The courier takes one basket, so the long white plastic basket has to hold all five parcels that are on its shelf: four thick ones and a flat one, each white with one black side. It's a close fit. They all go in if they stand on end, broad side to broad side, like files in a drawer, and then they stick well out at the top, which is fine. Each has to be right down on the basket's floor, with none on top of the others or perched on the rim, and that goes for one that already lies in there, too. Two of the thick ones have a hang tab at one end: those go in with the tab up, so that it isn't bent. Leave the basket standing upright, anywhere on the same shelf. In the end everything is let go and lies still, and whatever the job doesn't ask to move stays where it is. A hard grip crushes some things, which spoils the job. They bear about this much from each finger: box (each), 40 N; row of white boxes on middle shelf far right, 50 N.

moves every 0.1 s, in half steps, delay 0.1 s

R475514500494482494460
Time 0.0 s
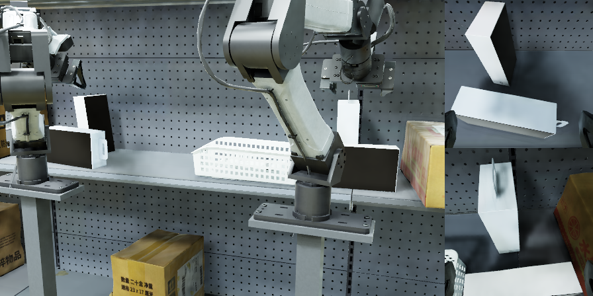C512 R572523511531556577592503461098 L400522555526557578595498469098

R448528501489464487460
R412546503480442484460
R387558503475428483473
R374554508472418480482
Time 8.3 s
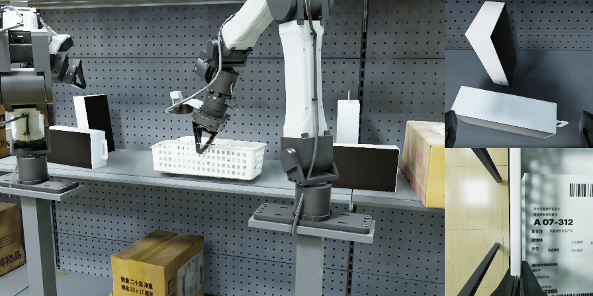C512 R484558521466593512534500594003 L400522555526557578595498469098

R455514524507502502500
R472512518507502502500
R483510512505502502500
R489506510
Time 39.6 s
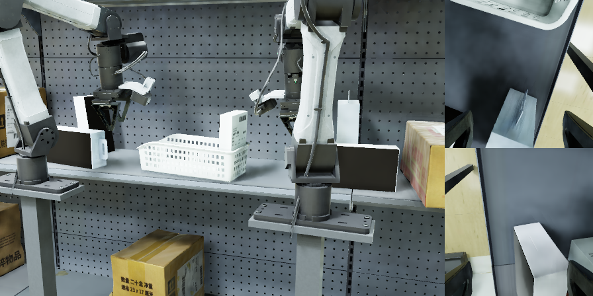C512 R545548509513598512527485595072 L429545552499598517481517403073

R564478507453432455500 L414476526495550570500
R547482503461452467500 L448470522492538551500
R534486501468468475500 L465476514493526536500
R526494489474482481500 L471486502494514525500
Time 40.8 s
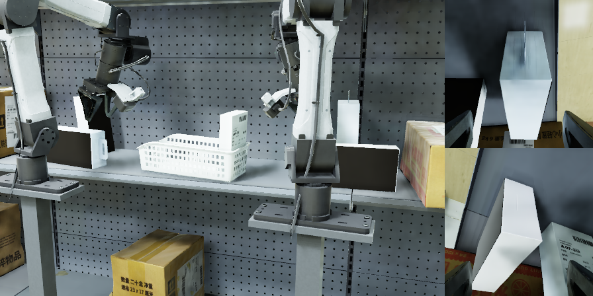C512 R554543514532595500488504599072 L418541558470593520450502413073

L497500497
hold
hold
hold
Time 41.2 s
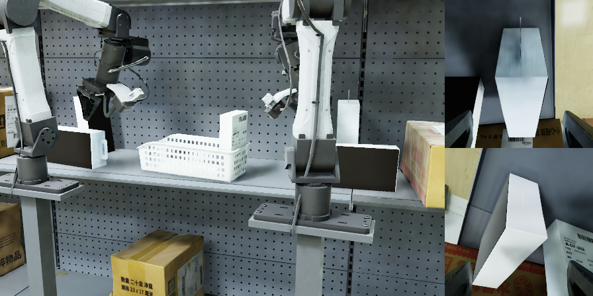C512 R555543514534594499488506599072 L417541558469593519450501413073

R502518506502518499500
R506534511504536499500
R512550511502546499500
R516556509504550499500
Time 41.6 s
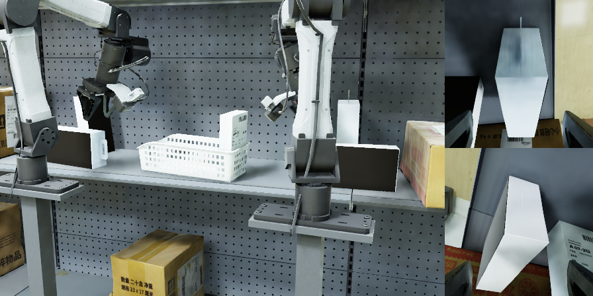C512 R555545514534594495496507600072 L417541558469593519451501413073

R519554506506552500500
R520556502506552500500
R518552496503542501500
R513548494499534503500
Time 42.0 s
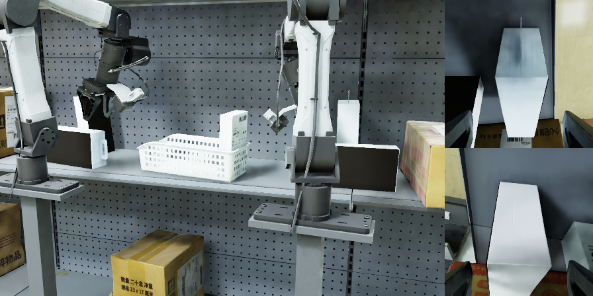C512 R558553514534593487519507598072 L417541558469593519451502413073

R505532496499522503500
R499522498501514502500
R497512499503508503500
R496510499501506504500
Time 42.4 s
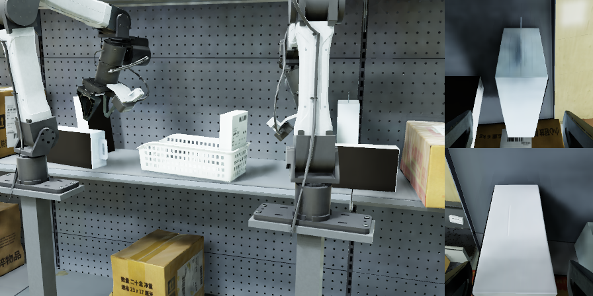C512 R560557514533593482529508595072 L417541558469593519451502413073

R495510498
R495510498
R497510497
R499508496
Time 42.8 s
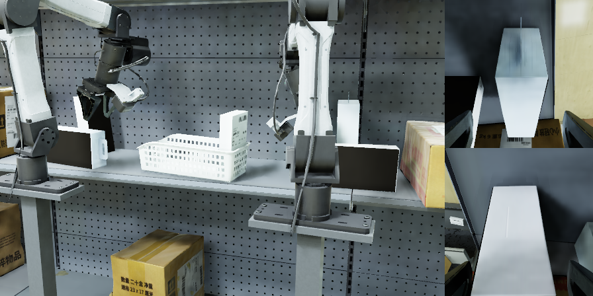C512 R559557514532593483530507595072 L417541558469593519451502413073

R499506498
hold
hold
hold
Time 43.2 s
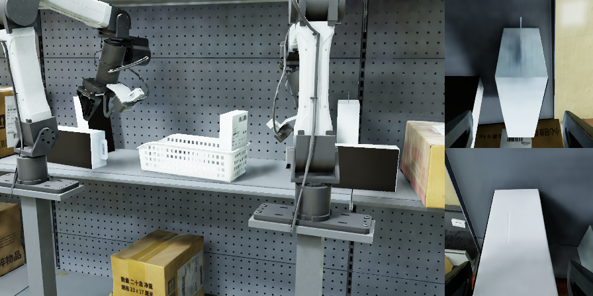C512 R559558514531593482531508595072 L417541558468593519451501413073

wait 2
R500498500500498500495
R500498500500498500495
R500498500500498500490
R500500500500500500490
R500498500502500499490
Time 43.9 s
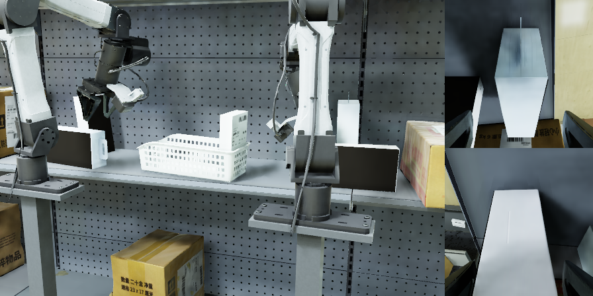C512 R559558514531593482531508595063 L417542558469593519451501413073

R500500500500500500490
R500498500500500500490
R500498500502500499490
R500498500502500499490
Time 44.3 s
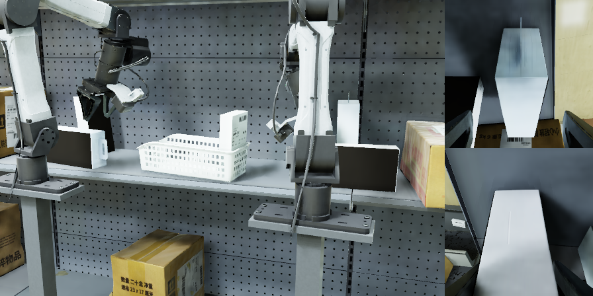C512 R559558513531593482531508595048 L417542558469593519451501413073

R501498502502500499490
R501498502502500499490
R501498502502500499490
R499498504502500499490
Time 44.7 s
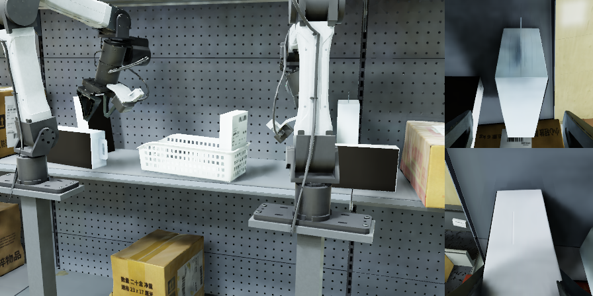C512 R559558513531593481531509595040 L417542558469593519451501413073

R499498504502500499495
R499498504502500499490
R499498504502500499495
R499498504502500499495
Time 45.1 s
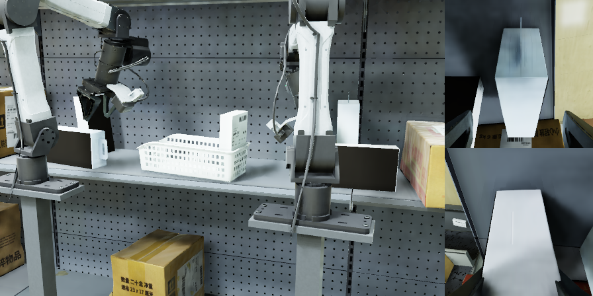C512 R559558513531593481531509595039 L417542558469593519451501413073

R499498504503500501495
R499498504503500501505
R499498504
R501498504
R501498504
R501498504
R501498504
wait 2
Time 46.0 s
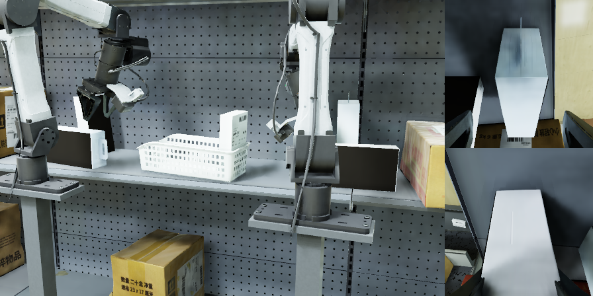C512 R559558513531593482531508595039 L417541558469593519451502413073

hold
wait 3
R503476509508504497500
R506452523515510495500
R475446490528520496500
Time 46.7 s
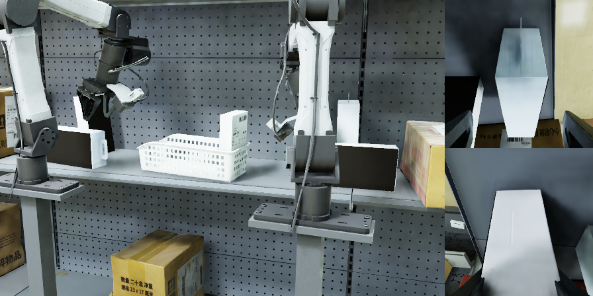C512 R559557515531594484531505595039 L417541558469593519451502413073

R446450442535528498500
R411454408539534508500
R389454412544534517500
R386454434548540528500
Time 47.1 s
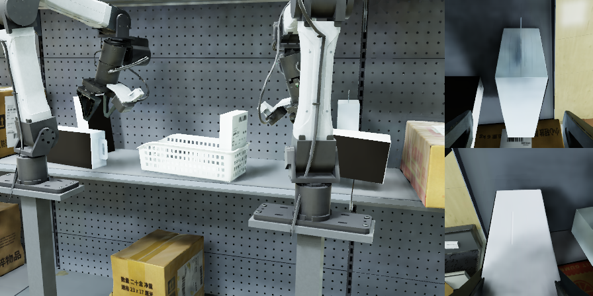C512 R550548508529596503541485590039 L417541558469593519451502413073

R386456440546542535500
R392452446546544541500
R395450454545544546500
R400438467547544551500
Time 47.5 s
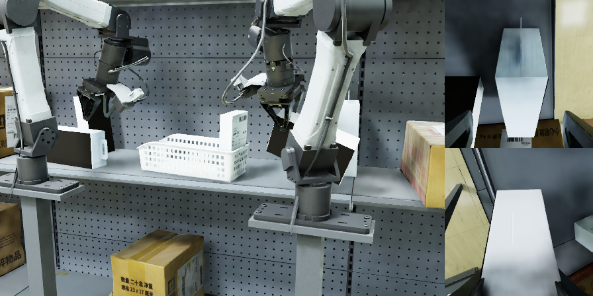C512 R531538500513595529555468577039 L417541558469593519451502413073

R404430478548544553500
R409416494549544555500
R415400511551546556500
R424378524556552559500
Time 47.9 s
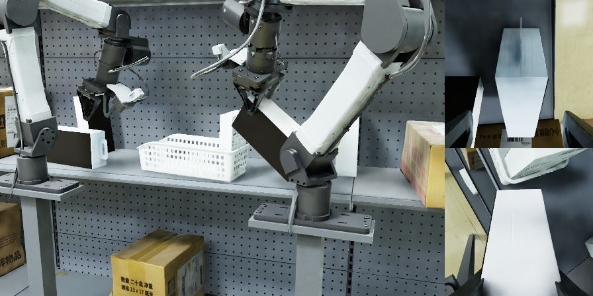C512 R514528493494587550571469563039 L417541558469593519451502413073

R428364529561554559500
R432362530561554559500
R434362529560554557500
R432370536561560553500
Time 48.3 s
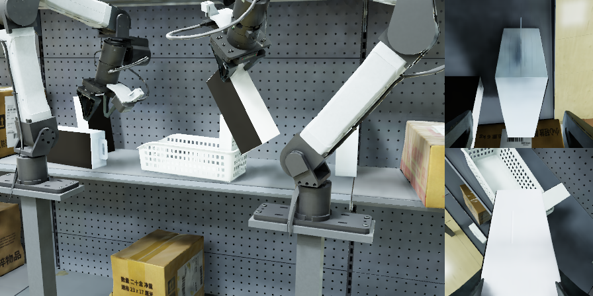C512 R501511493481568571586477545039 L417541558469593519451502413073

R429374539563562552500
R423392554563568552500
R420408564563572552500
R435452588556574544500
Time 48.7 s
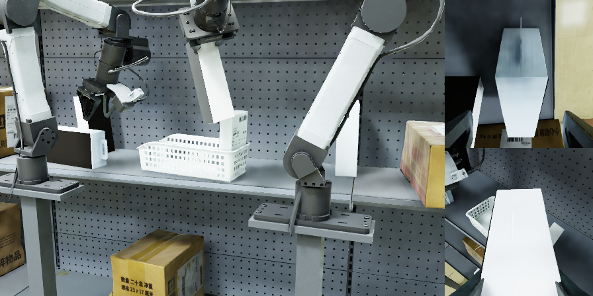C512 R486498498490548587597485519039 L417541558469593519451502413073

R447488603548574534500
R482528618531570521500
R505546625519564512500
R527538615510554511500
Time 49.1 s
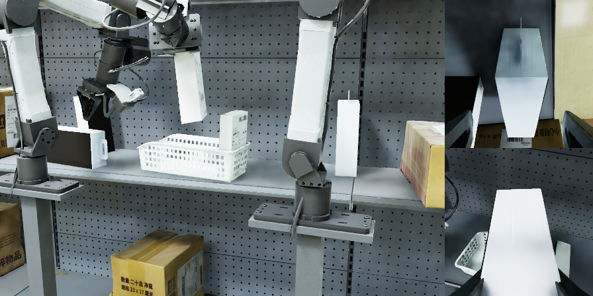C512 R477502514518536592598493484039 L417541558469593519451502413073

R539524605508546510500
R533506582508534510500
R524504562505526509500
R507502533506514504500
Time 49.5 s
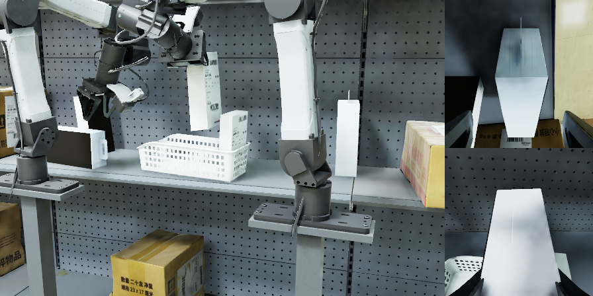C512 R484508531538538584592496460039 L417541558469593519451502413073

R496500518507508502500
R494500508506504498500
R496500508506504498500
R496498508506504498500
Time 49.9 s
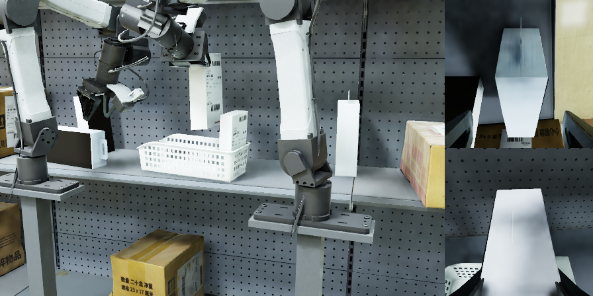C512 R485508533540539583591498458039 L417541558469593519451502413073

R496498508507504495500
R498498507507502495500
R501496504507502495500
R503490503508502497500
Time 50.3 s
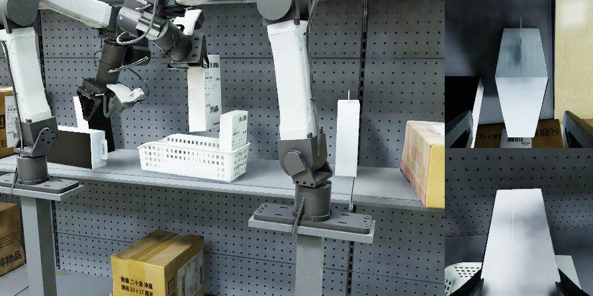C512 R484509534540539583590498457039 L417541558469593519451502413073

R503492501506502498500
R500496500
hold
hold
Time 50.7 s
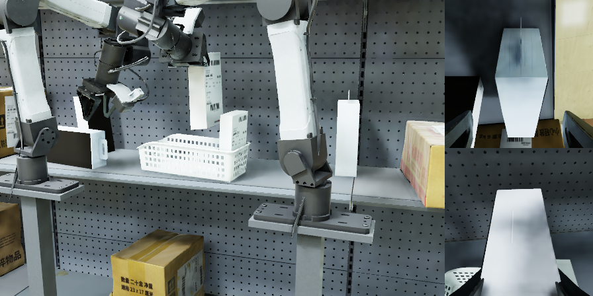C512 R485508534541536584590498456039 L417541558469593519451502413073

hold
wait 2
R507514495501502502500 L499520504499502498500
R514524493502502506500 L501538510500502494500
R519538489502502506500 L498550513500502494500
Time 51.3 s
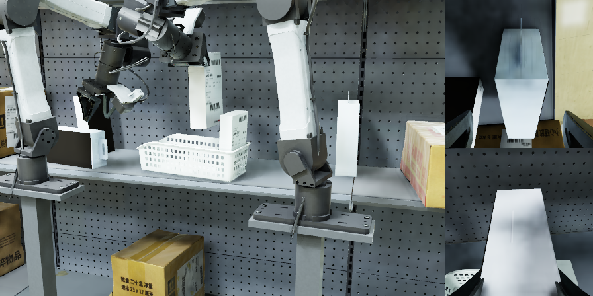C512 R485509534542536584590499456039 L417543558469593519450501413073

R521536488503502508500 L496550520502502493500
R514524491504502511500 L495550521504502494500
R507520495507500514500 L492554520
R502532499506500513500 L487550511499500498500
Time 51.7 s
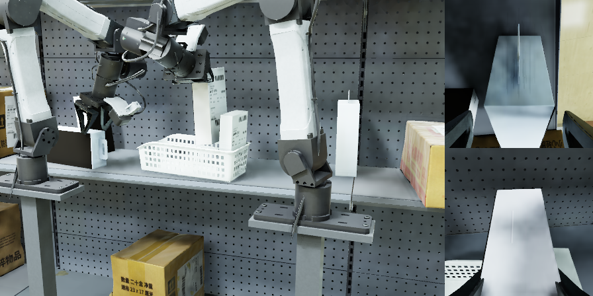C512 R487518533543536583589497455039 L415551558469593519450501413073

R500544500506500513500 L485542505498498501500
R498552501504500511500 L492526507
R498558501503500509500 L498516505
R500558500502500506500 L500510506
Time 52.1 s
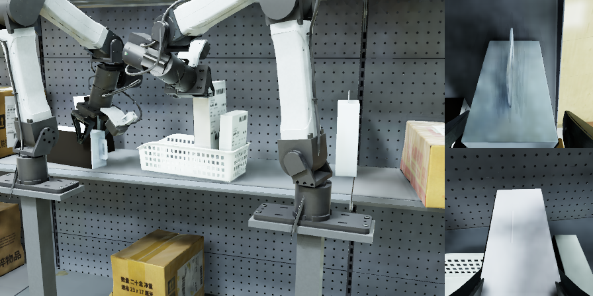C512 R487526533542536583589500455039 L413557558469593518451501413073

R500558500499500503500 L499508504
R506546498 L497508503
R511538494 L496508501
R516532490498498501500 L498506501
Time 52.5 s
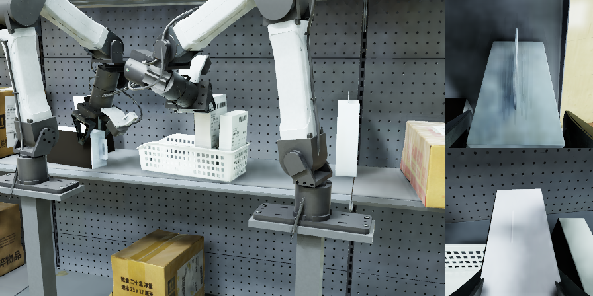C512 R488534532543535583589500454039 L413557559469593518451501413073

R519528489496498499500
R516516492
R511510494
R509510495494498500500
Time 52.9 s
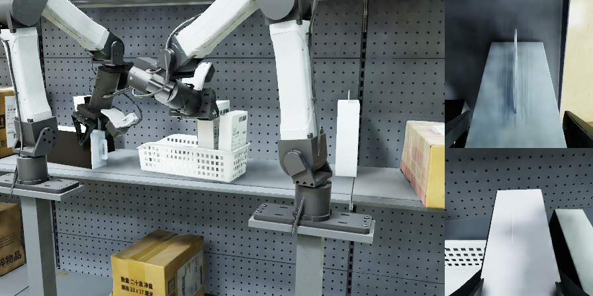C512 R490537531543534584589501454039 L413558559469593518451500413073

R508510497493498498500
R508510497493498498500
R507510495493498498500
R507510495493498498500
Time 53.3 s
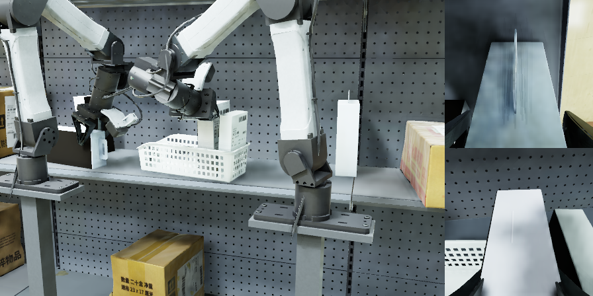C512 R490537531542534584589501454039 L413558559469593518451500413073

R507510495493500498500
R505510496493500498500
R505508496493498498500
R503508497493498498500
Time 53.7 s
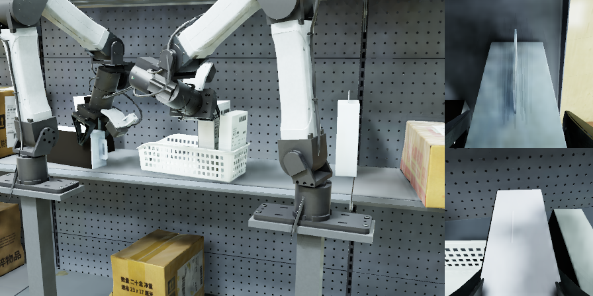C512 R490537531542534584589502454039 L413558559469593518451500413073

R503508497493498498500
R501508496495498498500
R501506496494498496500
R499506496495498498500
R499506496495498498500
R501506496
R501506496
R499506496
R499506498
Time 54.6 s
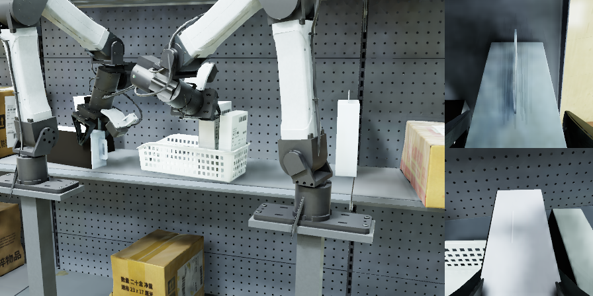C512 R491537531542535583589502454039 L413558559469593518451500413073

R499506498
R499506498
R501504497
R501504497
R501504497
R499504498499500496514 L500500500500500500495
R499504498499500496513 L500500500500500500495
R498500501503500501508 L500500500500500500490
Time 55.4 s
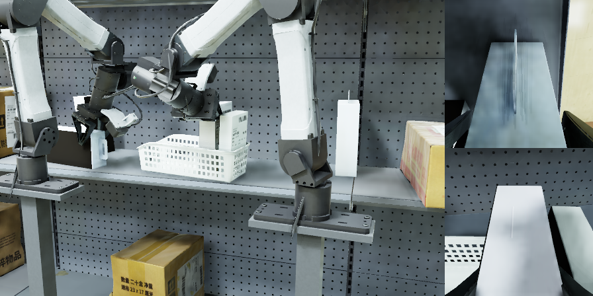C512 R492539530542538582589496455047 L413558559469593518451500413070

R493486511513504508500 L500500500500500500490
R490482514517504511500 L500500500500500500490
R490480514517504513500 L500500500500500500490
R489480512517504511500 L500500500500500500490
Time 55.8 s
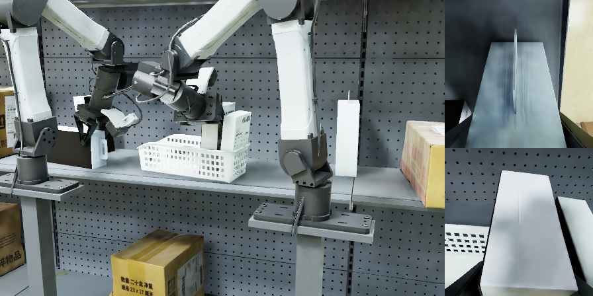C512 R492541529543540581590493456051 L413558559469593518451500413055

R494482508513504508500 L500500500500500500490
R498486507510504505500 L500500500500500500490
R499488504507504502500 L500500500500500500490
R499492503 L500500500500500500495
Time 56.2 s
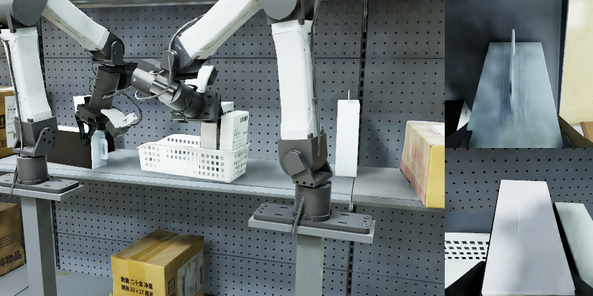C512 R491539531542537583589498455051 L412558559469593517451500413049

R499494503 L500500500500500500495
L500500500500500500495
L500500500500500500505
hold
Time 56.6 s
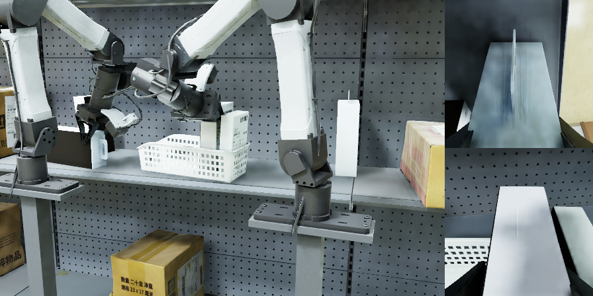C512 R491538531543536583589500454051 L412558559469593517451500413048

hold
hold
hold
hold
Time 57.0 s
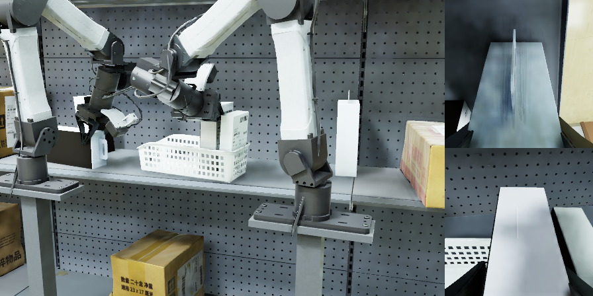C512 R491538531543536583589500454051 L412558559469593517451500413048

hold
R500502487 L499476503504494499500
R498504477498502501500 L499452503506486498500
R496502470 L510434499525466487500
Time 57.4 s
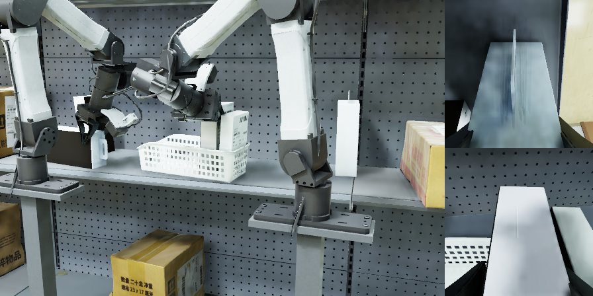C512 R492538531543536582589499454051 L413557559469594517452500413048

R489500468 L520424495546450480500
R491500467 L536422483562444470500
R493500467 L553420477568442464500
R493500467 L559422475568442457500
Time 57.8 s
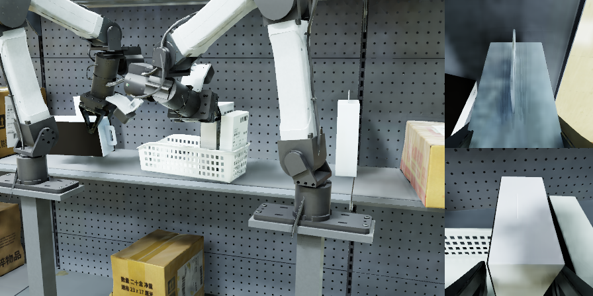C512 R489538527543537582589500454051 L418548557477593529469521407048

R493500467 L557424474566440454500
R489502468499500498500 L562412478563442444500
R487504469497500499500 L571398484562442436500
R503500459491492499500 L581378491560444424500
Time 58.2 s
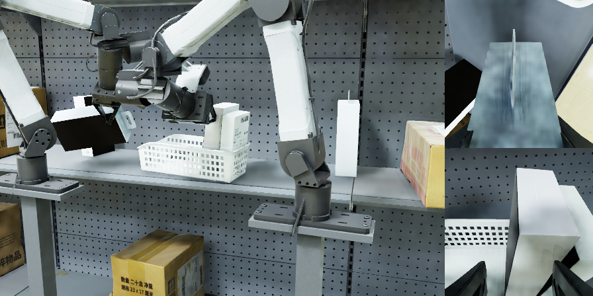C512 R486539522543537582589500454051 L430539549489586549495549413048

R518496449484486501500 L589366495560448416500
R564484442480482503500 L592364496558450410500
R602470439476480504500 L594364497554454405500
R622468456479478505500 L602368494549456398500
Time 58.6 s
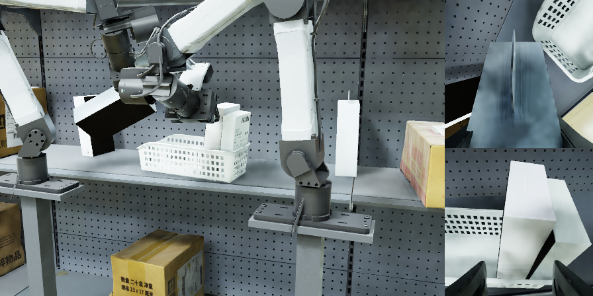C512 R491537515538541583591499459051 L445523543508574567530562428048

R622474474480478505500 L609370492547460391500
R616490500485480501500 L612390487536464384500
R603500517489480499500 L610410483525468381500
R587504531495476498500 L593434493507466385500
